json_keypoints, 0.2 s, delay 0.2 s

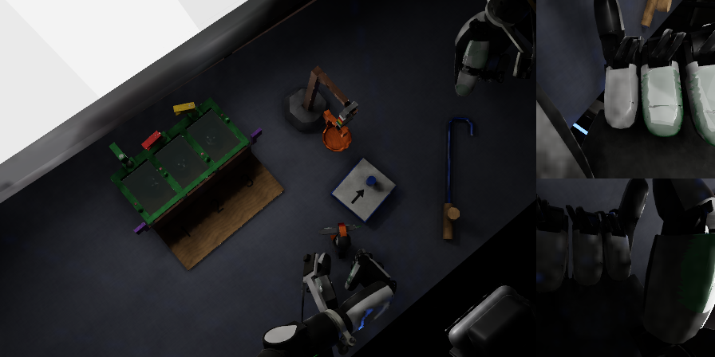R 382 -367 89, -15 94 -30, -12 28 95, 11, tips 30 92 68, 32 55 71, 19 75 5, 35 73 -7, 50 72 -24. L 283 -9 45, 42 -27 -87, -53 -85 1, 46, tips 37 -114 67, 38 -43 70, 19 -76 8, 34 -74 -5, 46 -74 -24. Camera 274 178 1218, 17 -14 -97, -62 -78 0
{"right": {"points": [400.7, -480.0, 124.7, 384.0, -371.2, 74.4, 380.2, -362.5, 103.9], "thumb": [29.6, 91.9, 67.8], "index": [31.6, 55.3, 71.1], "middle": [19.3, 75.4, 5.0], "ring": [35.3, 73.0, -7.2], "little": [49.7, 72.1, -24.1]}, "left": {"points": [232.0, 22.9, 148.8, 265.3, -37.3, 45.1, 300.0, 18.7, 44.7], "thumb": [37.4, -114.0, 67.1], "index": [38.4, -42.8, 70.4], "middle": [19.2, -75.9, 8.1], "ring": [34.0, -73.5, -5.4], "little": [45.8, -73.7, -24.1]}}

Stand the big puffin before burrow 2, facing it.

{"right": {"points": [400.7, -479.9, 125.0, 384.3, -372.0, 72.1, 379.9, -361.9, 106.3], "thumb": [29.5, 91.5, 67.7], "index": [31.6, 55.7, 71.0]}, "left": {"points": [245.3, 13.5, 140.2, 277.8, -49.2, 36.8, 315.6, 11.8, 36.6], "thumb": [37.4, -113.6, 67.1], "index": [38.4, -43.0, 70.4]}}
